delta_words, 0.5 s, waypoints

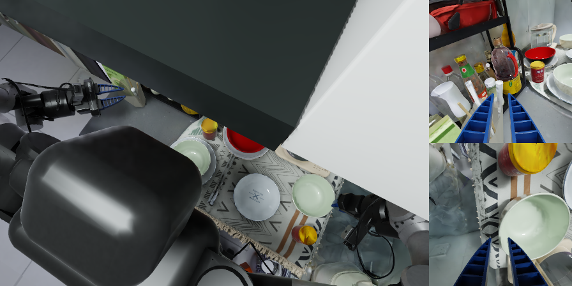R 406 859 48, -14 99 9, -86 -17 49, 26. L -311 760 406, 95 16 27, 23 21 -95, 21. Camera 963, 0 96 30, 100 0 0

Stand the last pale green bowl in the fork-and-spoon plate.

R left 6 down 34 away 3 tipaway 0 open 1 L left 1 down 1 away 3 ccw 1 open 1
